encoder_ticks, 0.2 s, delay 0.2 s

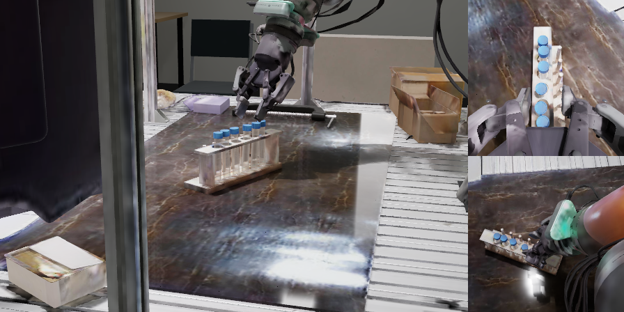R joints -38 25 17 -108 37 49 -110, 518 -26 135, 28 50 -82, 87 -49 0, 41. Camera 248 1313 434, 21 -94 -28, -98 -22 0
1612,2336,2245,818,2473,2608,801,41

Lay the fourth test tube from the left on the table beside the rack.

1611,2348,2251,813,2477,2601,786,42
